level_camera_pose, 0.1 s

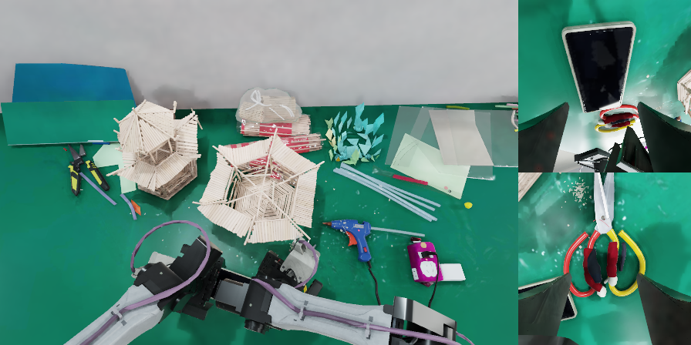R 70 828 101, 34 81 47, 83 -3 -55, 83. L -98 827 108, 7 97 21, 31 -22 92, 87. Camera 889, 1 90 44, 100 -1 0
R518707275534581547583497445083 L475707277507597521531478592087

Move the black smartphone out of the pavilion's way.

R518711275535579550584498445084 L476712277508598517532482593087
